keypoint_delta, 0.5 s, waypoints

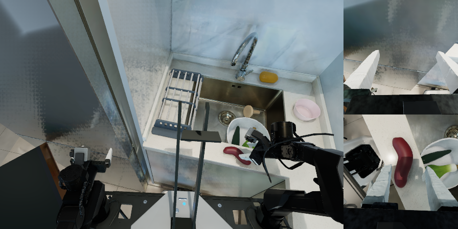R 321 787 311, -39 85 35, 62 -4 79, 57. L -275 718 278, 0 36 93, 100 5 -2, 101. Camera 866, 1 85 52, 100 -1 0

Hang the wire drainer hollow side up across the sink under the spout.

R516525590468476493395417519
